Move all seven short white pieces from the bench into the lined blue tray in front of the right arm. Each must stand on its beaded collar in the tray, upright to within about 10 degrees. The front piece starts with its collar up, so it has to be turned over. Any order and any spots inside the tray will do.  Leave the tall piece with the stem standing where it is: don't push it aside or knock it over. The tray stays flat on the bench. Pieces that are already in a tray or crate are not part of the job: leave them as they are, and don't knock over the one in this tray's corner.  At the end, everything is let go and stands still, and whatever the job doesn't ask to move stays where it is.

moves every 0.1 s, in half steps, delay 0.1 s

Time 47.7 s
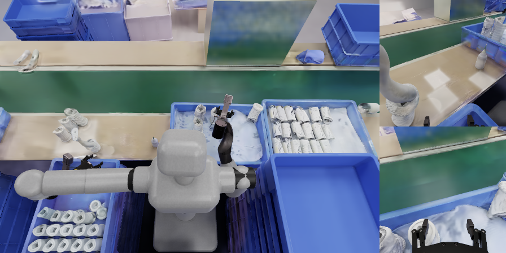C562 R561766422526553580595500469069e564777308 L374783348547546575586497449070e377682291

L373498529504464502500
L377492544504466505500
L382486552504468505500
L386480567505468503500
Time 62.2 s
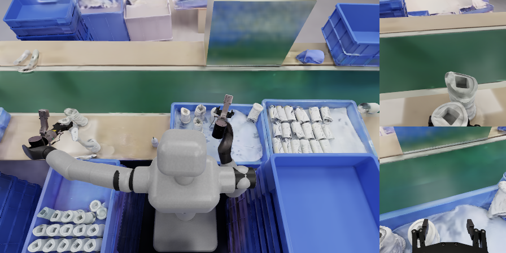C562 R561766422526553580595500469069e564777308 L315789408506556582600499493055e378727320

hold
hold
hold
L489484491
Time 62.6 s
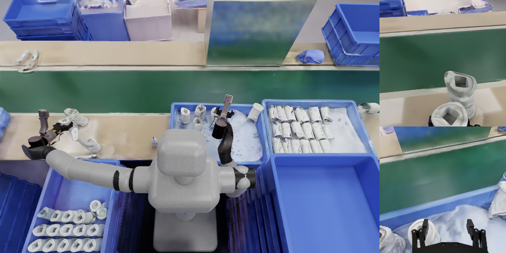C562 R561766422526553580595500469069e564777308 L315789408506556582600499493055e378726320

L479468478
L471454475e490478485
L469450476e490478485
L487450482501502502490e485472463
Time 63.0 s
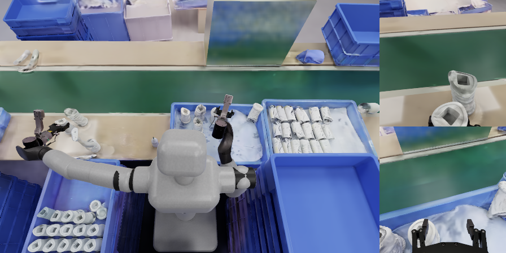C562 R561766422526553580595500469069e564777308 L312783404507557582600499493055e377723318

L502450487501506502490e480466446
L531432481498516501490
L549412480500522500490
L563396476500528503490
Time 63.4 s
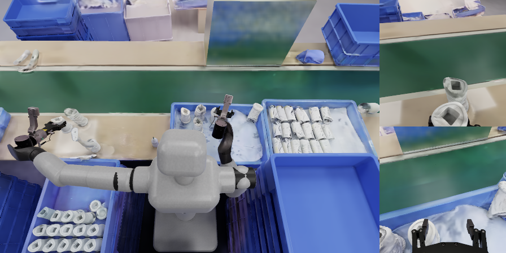C562 R561766422526553580595500469069e564777308 L315773401512557581599499486055e374716310

L574394476498530501490
L587398482498530501490
L595406488500530500490
L611424498500528500490
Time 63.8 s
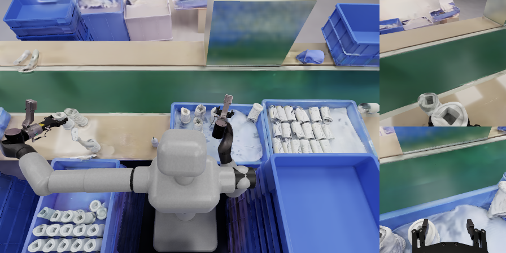C562 R561766422526553580595500469069e564777308 L334751397531558575593499463055e373697298

L619434507500526500490e517426470
L627454514500524500490e516436476
L629472519500522500490
L636486524502522499490
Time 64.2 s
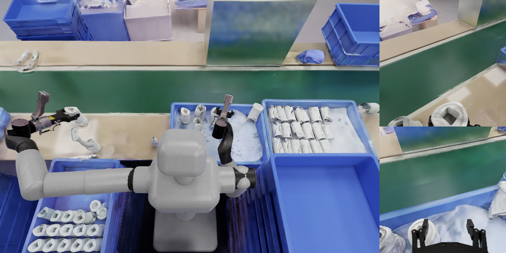C562 R561766422526553580595500469069e564777308 L358742400542559569586499448055e376686293

L634490528502520499490
L634496526502518499490
L634498523502516499490
L636500516502518499490
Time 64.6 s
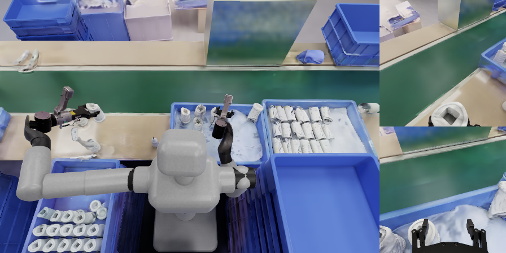C562 R561766422526553580595500469069e564777308 L384743405550558564579499439055e376684291

L638502512502518499490e493520501
L638504509502518499490e491526505
L641500506503518497490
L640500502502518499490
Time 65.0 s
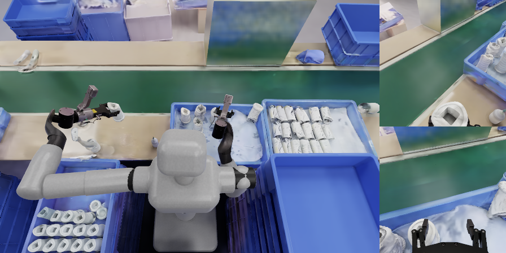C562 R561766422526553580595500469069e564777308 L411744408557559558571499430055e375688293

L641504496500518497490
L641506493502518496490
L638508490500520497490
L642508488500520497490
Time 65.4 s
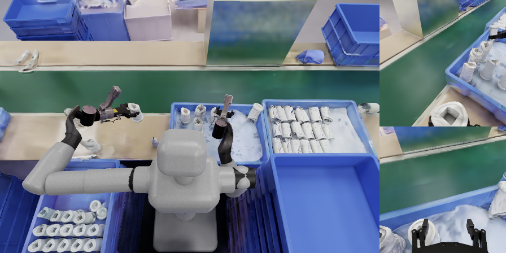C562 R561766422526553580595500469069e564777308 L438747407563559550563499422055e374699299

L642504488502518496490
L642506485502520496490
L642506488502520496490
L643510489502520496490
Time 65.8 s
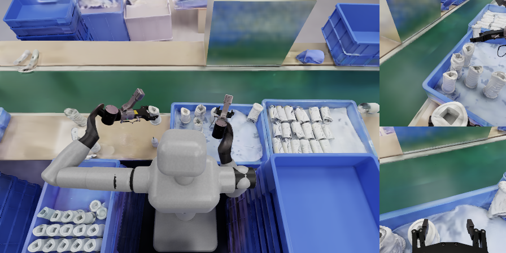C562 R561766422526553580595500469069e564777308 L464751405569559542553499415055e376718312

L642516488502520496490
L624526489502520496490
L607536491502520496490e552562561
L577556498500518497490e542548540
